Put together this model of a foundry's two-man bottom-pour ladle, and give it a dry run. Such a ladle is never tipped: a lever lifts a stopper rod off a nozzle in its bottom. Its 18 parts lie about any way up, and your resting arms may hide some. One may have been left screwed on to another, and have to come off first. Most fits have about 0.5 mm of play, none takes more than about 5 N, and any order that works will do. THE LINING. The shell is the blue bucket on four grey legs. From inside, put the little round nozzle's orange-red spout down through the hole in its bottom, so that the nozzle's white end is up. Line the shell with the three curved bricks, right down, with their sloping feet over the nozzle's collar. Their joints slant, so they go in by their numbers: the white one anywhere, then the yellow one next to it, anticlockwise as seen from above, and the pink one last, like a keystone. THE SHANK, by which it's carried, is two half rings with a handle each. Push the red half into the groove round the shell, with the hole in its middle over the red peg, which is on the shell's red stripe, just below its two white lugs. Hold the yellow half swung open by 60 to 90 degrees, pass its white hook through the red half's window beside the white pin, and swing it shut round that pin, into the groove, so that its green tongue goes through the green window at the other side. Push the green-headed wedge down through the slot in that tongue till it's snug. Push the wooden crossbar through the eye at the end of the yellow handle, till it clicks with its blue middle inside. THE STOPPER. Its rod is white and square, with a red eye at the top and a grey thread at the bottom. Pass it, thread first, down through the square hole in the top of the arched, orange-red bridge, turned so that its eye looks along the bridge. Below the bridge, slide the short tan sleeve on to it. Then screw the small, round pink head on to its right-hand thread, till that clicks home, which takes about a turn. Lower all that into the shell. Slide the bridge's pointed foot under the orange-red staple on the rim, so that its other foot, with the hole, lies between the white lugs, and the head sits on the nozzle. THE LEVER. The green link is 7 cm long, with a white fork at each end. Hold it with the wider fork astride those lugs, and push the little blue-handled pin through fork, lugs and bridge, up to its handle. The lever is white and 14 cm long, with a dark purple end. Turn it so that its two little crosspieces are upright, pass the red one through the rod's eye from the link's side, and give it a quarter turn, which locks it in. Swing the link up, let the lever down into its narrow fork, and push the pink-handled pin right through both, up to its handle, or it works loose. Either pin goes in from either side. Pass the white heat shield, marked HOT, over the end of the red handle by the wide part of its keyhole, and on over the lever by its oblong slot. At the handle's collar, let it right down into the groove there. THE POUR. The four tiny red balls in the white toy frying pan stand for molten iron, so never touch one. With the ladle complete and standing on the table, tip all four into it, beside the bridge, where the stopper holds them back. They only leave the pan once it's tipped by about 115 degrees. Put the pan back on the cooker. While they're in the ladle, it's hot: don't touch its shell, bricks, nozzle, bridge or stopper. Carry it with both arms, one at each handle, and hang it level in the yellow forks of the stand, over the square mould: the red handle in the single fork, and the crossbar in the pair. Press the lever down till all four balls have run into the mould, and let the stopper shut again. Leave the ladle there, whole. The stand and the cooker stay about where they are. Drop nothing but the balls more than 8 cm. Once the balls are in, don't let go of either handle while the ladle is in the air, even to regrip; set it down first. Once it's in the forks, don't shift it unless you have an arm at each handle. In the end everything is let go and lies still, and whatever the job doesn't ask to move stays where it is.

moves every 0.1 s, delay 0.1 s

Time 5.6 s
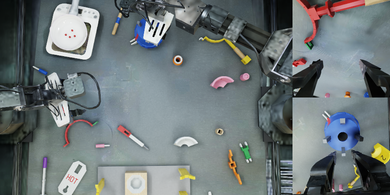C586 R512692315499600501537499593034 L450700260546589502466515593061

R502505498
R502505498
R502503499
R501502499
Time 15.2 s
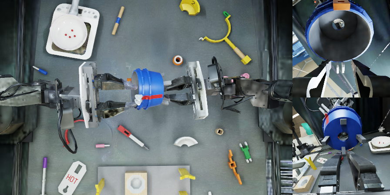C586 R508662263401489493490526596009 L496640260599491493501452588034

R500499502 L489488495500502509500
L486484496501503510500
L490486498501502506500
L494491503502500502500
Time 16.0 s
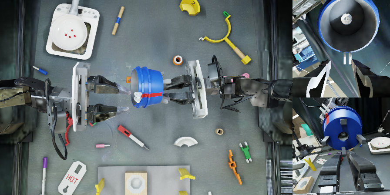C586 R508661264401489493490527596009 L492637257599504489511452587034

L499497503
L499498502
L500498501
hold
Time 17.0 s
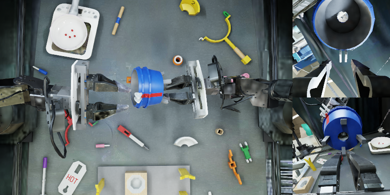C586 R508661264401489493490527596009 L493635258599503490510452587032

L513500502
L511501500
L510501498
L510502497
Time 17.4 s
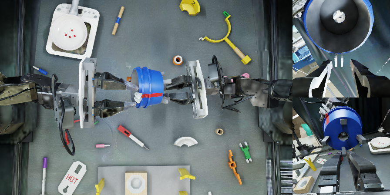C586 R508661264401489493490527596009 L497635260600502491509453588030

L510502496
L507501495
L503501496
L501501496
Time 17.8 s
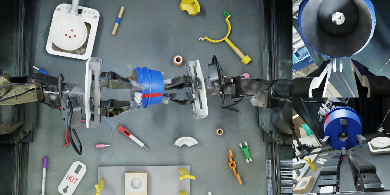C586 R508661264401489493490527596009 L500635260600503491509453588030

L501502496
L501502496
L501501496
L500500496
L500500498
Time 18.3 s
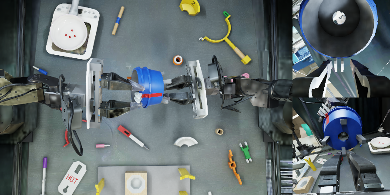C586 R508661264401489493490527596009 L500636259599503490510453588030

hold
hold
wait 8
L500500501500500500475
L500500500500500500475
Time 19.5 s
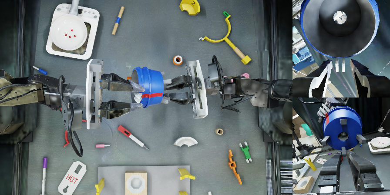C586 R508661264401489493490527596009 L500636259599503490510452587019

L500499500500500500487
L500500501499500500493
L500500501499500500493
L500500501500500500493
hold
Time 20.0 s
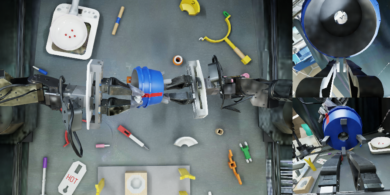C586 R508661264401489493490527596009 L500636259599503490510452587013

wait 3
R500501500500500500514
R500500500500500500512
R500500500500500500510
hold
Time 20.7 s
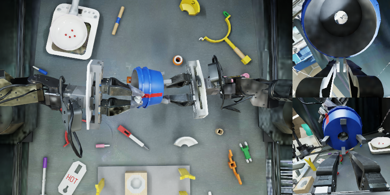C586 R508661264401489493490527596020 L500636258599503489511452587013

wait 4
R513502501
R527504501
R545514506507501491500
R556525510514501482500
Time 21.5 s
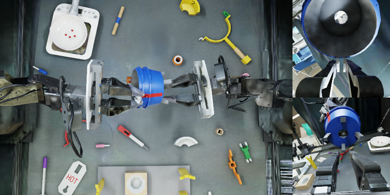C586 R516663264401491493491525596020 L500636258599503489511452587013

R561536517519504475500 L514508519495491506490
R562545519520505471500 L527515538490483512490
R561551522519507468500 L535531547494479522490
R559552527519509468500 L536541549499479528490
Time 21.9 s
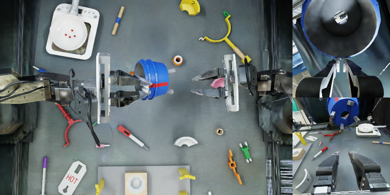C586 R537675272403523500500501600020 L508641269599516505502460592013

R558550534517511468500 L530550548504480534490
R557547538515513468500 L525554547506481537490
R553541548510516469500 L515558534498482538490
R549534554506517471500 L507559521490481537490
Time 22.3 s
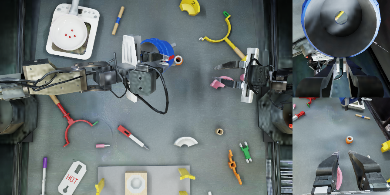C586 R556690285419554522512479597020 L516660287578555529496459591013

R509524543490510483500 L498558496481484536490
R470517530476504495500 L494555479476487535490
R441512503468496505500 L490547458471493533490
R429508483467491511500 L488541445469496532490
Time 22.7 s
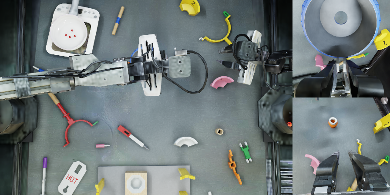C586 R553697296428568515519499598020 L515682285541589520489483598013

R427503468467490515500 L491521458479500520490
R428499463467491517500 L496506476491502509490
R430495459468491518500 L499494491
R431492457468492519500 L500493496
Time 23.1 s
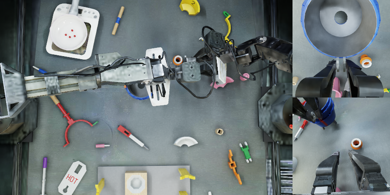C586 R532699285418556484506535593020 L513689275525597503488500599014

R455494472480495512500 L499494496
R478496487491498506500 L500493496
R493498500 L499495496
R496499501 L499494498
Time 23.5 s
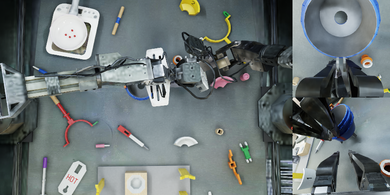C586 R518697275414540468495555583020 L513688274524597502489500599014

R497499501 L500494499
R497499501 L500495500
R498499501 L499497500
hold
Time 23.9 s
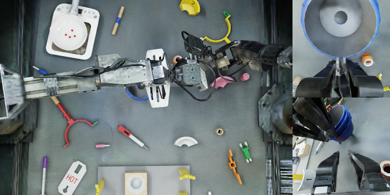C586 R518697275414539469495556583020 L513687274525597503490500599014

hold
hold
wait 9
L500508500
L500516500499500499490
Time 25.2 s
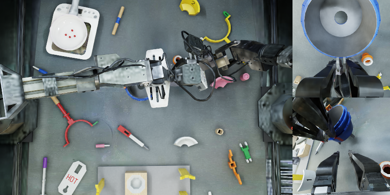C586 R517697276414539469495556583020 L513687274525597503490500599014

L500520500
L500520500
L499517501
L499515500
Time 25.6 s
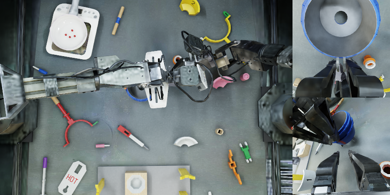C586 R517697276414539469495556583020 L513691274527596503491500600014

L499513501
L499510501
L499509501
L499509501
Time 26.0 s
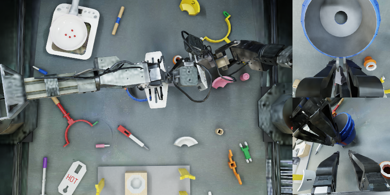C586 R517697276414539469495556583020 L513692274527596503491500600014

L499509501
L499509501
L499506501
L500503501
hold
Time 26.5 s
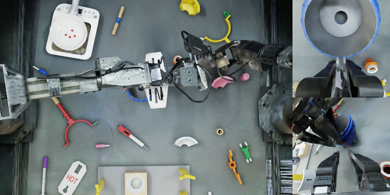C586 R517697276414539469495556583020 L513694274526596502491500600014

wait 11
L500500500500500499514
L500500500500500499512
L500500500500500500509
hold
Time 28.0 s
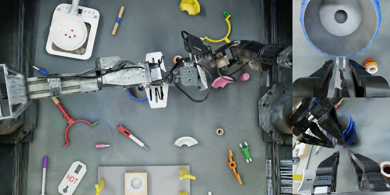C586 R517697276414539469495556583020 L513695274527596502490501600024

hold
hold
hold
hold
R504485517510511500532 L497491500
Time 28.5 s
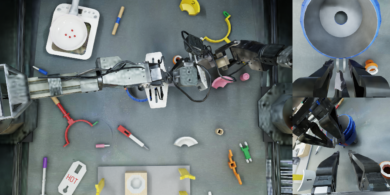C586 R517697276414539469495556583020 L513695274526597502490501600024

R510470533521522500532 L495483500
R516465549526530496520 L492470500
R521470557525533492500 L491462500
R527482557523530484500 L475458497
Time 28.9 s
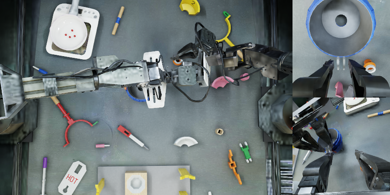C586 R521686291411545508523529593051 L510689273524597502490501600024

R533491553521527478500 L459457494
R534496544521518472500 L444469491
R532495537521511468500 L437483489
R530494532516507464500 L457495493
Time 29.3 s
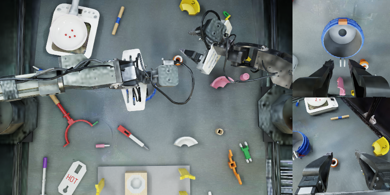C586 R533685308434562543549492587051 L493678270526596502490501600024

R530493529512507462500 L480499496
R522500507494510465500 L495502499
R514507488480512468500 L499502499
R495514467470506472500
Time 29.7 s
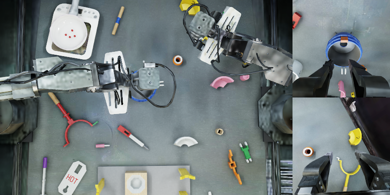C586 R542685314472583548547468582051 L488677270526596502490501600024

R480517455465502476500
R463522454464497481500
R452526456465494485500
R465517473478496492500
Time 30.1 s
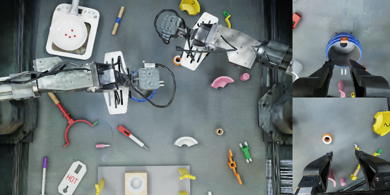C586 R535692301495599515541488591051 L488677270526596502490501600024

R482506487490498497500
R493498497
R497496500
R498497501
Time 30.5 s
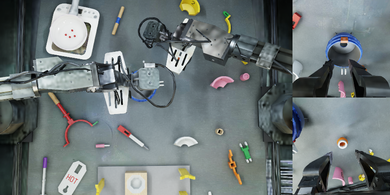C586 R529696295501600501538499592051 L488677270526596502490501600024

R498496501
R499497501
R499498500
hold
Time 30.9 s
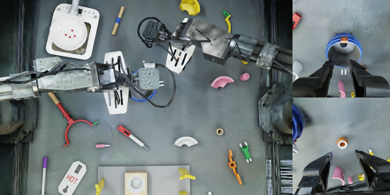C586 R528695295501600501538499592051 L488677270526596502490501600024

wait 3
R500508499
R500517498
R501522498
R503525498
R504522498
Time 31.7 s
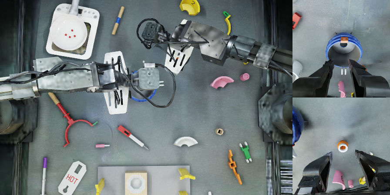C586 R527700296499600501538499593051 L488677270526596502490501600024

R504518498
R504515498
R504514498
R504510498
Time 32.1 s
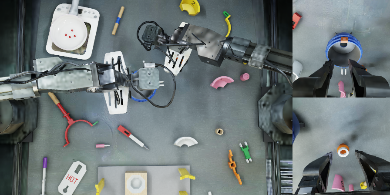C586 R527704296499600501538499593051 L488677270526596502490501600024

R504508498
R504506498
R504505497
R504504497
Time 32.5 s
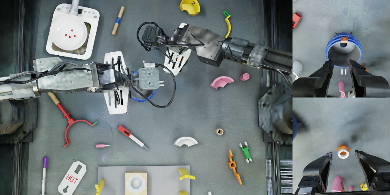C586 R527705296499600501538499593051 L488677270526596502490501600024

R504505497
R504504498
R502502499
hold
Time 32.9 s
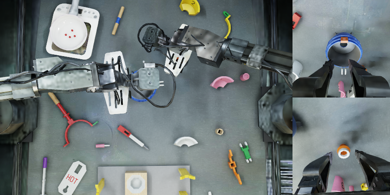C586 R528706295500600501538499593051 L488677270526596502490501600024

hold
hold
R500500500500501500464
R500500500500501500464
R500500500500500500476
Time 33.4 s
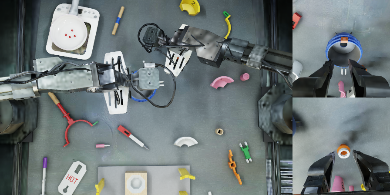C586 R528706295500600501538499593026 L488677270526596502490501600024

R500502500500500500490
R500502500500500500490
R500501500500500500490
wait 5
R500487500 L490491475500507500500
R500474500 L481482451500513500500
R493457498 L471475433500519499500
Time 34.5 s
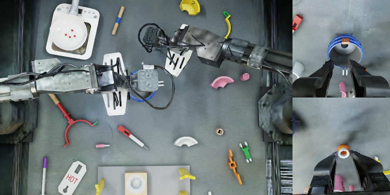C586 R530705294503600500538499593026 L486675264526597501496500600024

R483443498501499503490 L465474429500521499500
R468442491501498503490 L457477435500520500500
R456444484501497503490 L453479439500520501500
R448452474501496502490 L468486462500513501500
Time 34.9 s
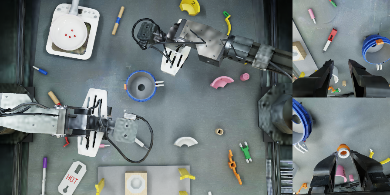C586 R523690293502600500537499593026 L475667242527596495518500598024

R447460468501496502490 L484494483500506501500
R449470463501496502490 L495501498
R451476460500496502490 L498502501
R462493468500497502490 L499502500
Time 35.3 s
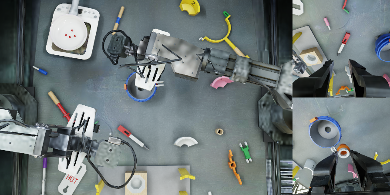C586 R504679279501600500532499595026 L469664235526596492527500596024

R472505475
R485514489
R492516498
R496508502
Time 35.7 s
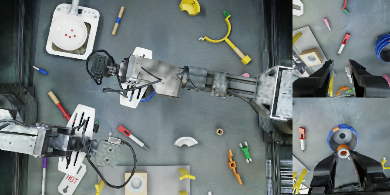C586 R497684272501600500529499596026 L469664235526596492527500596024

R498502502
R499497503
R499496503
R500496502
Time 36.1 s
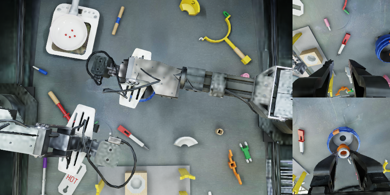C586 R497685272500600500529499596026 L469665235525596492527501596024

R500496502
R500496502
R500496502
R500496502
R500496502
R500497501
R500497500
R500498500
hold
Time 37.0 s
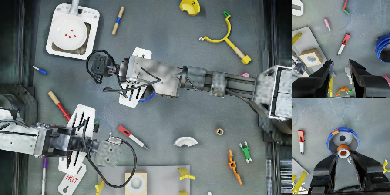C586 R497685272500600501530499595026 L469665235525596492527501596024

hold
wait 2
R501507500
R502514500
R502520500
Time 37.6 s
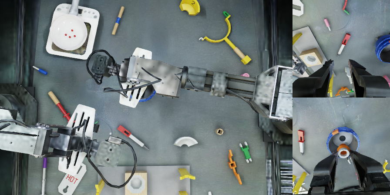C586 R497686272500600501530500595026 L469665235525596492527501596024

R502521499
R501522500
R501523500
R500524500
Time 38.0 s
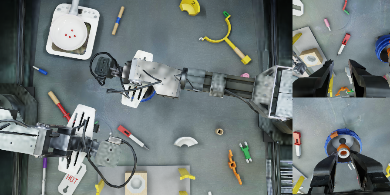C586 R498692272498600501530500595026 L469665235525596492527501596024

R501527500
R501522499
R501516499
R501511499500499497490
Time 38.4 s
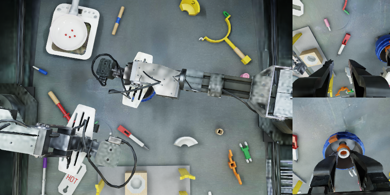C586 R497696272498600501530500595026 L469665235525596492527501596024

R502509499500499497490
R502508499
R500505499
R500503499
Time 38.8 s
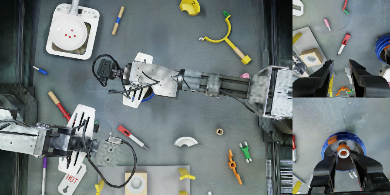C586 R498699272500600501530499595026 L469665235525596492527501596024

hold
hold
hold
R498499499
hold
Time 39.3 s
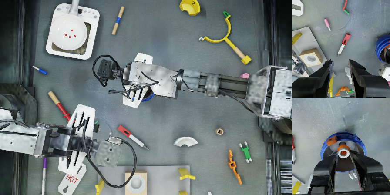C586 R498699272500600501530499595026 L469665235525596492527501596024

hold
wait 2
R500502499
R500504499
R499506499
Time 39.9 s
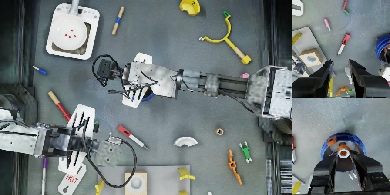C586 R498699272500600501530499595026 L469665235525596492527501596024

R500508500
R501509500
R501509499
R502508499
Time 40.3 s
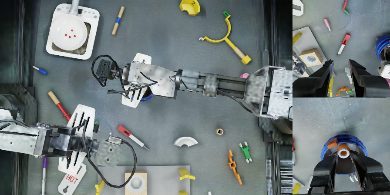C586 R497700272499600501530499595026 L469665235525596492527501596024

R503506499
R503505499
R503504499
R503504499
R503504499
R503503499
